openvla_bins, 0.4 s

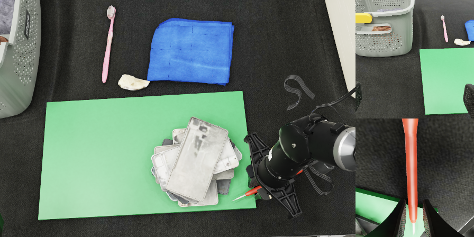R 156 133 844, -16 48 87, 42 82 -38, 18. L -308 144 612, 2 -61 80, 100 0 -3, 107. Camera 854, -3 -39 -92

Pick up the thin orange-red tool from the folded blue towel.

132 125 130 113 95 144 42 128 128 128 128 128 128 255
